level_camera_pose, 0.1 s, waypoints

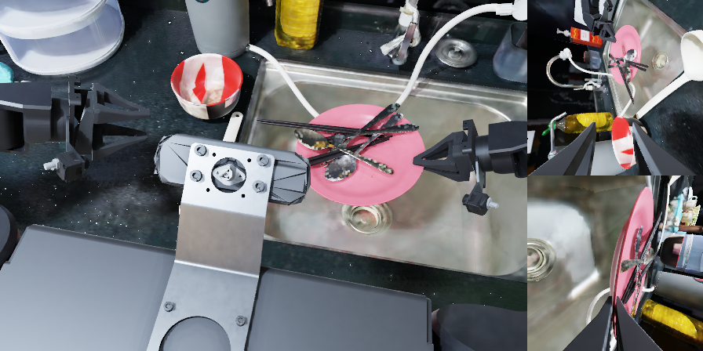R 263 627 428, -82 53 22, -51 -85 14, 3. L -170 488 394, 91 34 21, -27 91 -31, 35. Camera 660, 0 84 54, 100 0 0
R566657357418553522449415514003 L457622349591534521473591469035

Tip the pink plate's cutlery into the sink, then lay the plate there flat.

R567665361419555518446417512000 L444620353591534523473591470036
